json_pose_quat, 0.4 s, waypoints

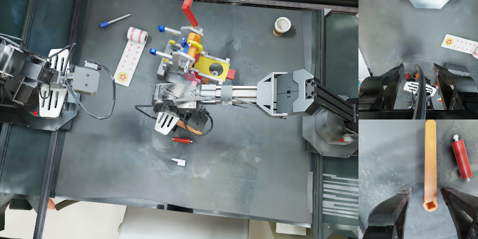R -28 38 15, -11 -23 -97, -92 38 2, 42. L -33 285 247, 1 -23 -97, 100 1 0, 48. Camera -196 22 919, 19 1 -98, 9 -100 1
{"right": {"position": [-0.028, 0.038, 0.015], "rotation": [0.109, 0.552, -0.824, 0.064], "gripper": 0.042}, "left": {"position": [-0.033, 0.285, 0.247], "rotation": [0.083, 0.697, 0.707, -0.080], "gripper": 0.048}}

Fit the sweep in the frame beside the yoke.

{"right": {"position": [-0.030, 0.039, 0.019], "rotation": [0.105, 0.552, -0.825, 0.064]}, "left": {"position": [-0.036, 0.283, 0.246], "rotation": [0.084, 0.697, 0.708, -0.080]}}
